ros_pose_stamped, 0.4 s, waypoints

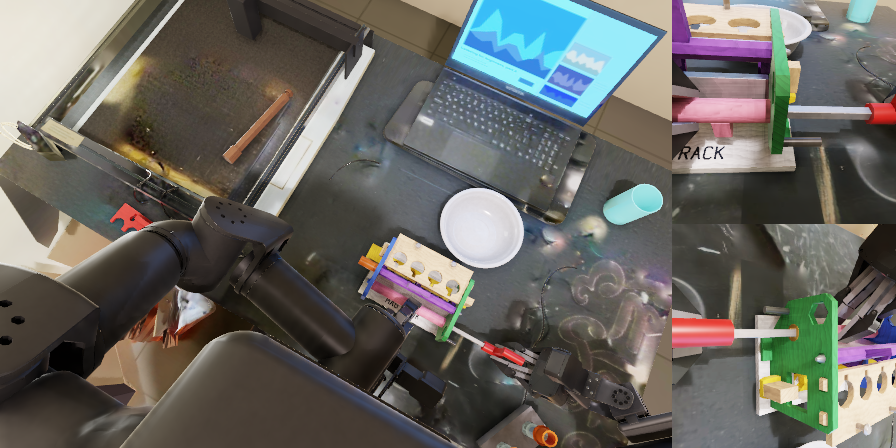R 303 -277 56, 1 69 -72, 100 -1 0, 18. L 294 -81 61, 72 -22 -66, -68 -1 -74, 19. Camera 166 16 899, 24 13 -96, 49 -87 0
right_pose: {position: {x: 0.3026, y: -0.2767, z: 0.0561}, orientation: {x: -0.659, y: -0.654, z: -0.265, w: 0.260}}
right_gripper: {position: 0.0180}
left_pose: {position: {x: 0.2943, y: -0.0813, z: 0.0608}, orientation: {x: -0.616, y: 0.671, z: -0.356, w: 0.210}}
left_gripper: {position: 0.0191}

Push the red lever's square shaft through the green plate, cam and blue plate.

right_pose: {position: {x: 0.3023, y: -0.2730, z: 0.0560}, orientation: {x: -0.658, y: -0.654, z: -0.265, w: 0.262}}
right_gripper: {position: 0.0000}
left_pose: {position: {x: 0.2945, y: -0.0811, z: 0.0610}, orientation: {x: -0.616, y: 0.671, z: -0.356, w: 0.210}}
left_gripper: {position: 0.0000}
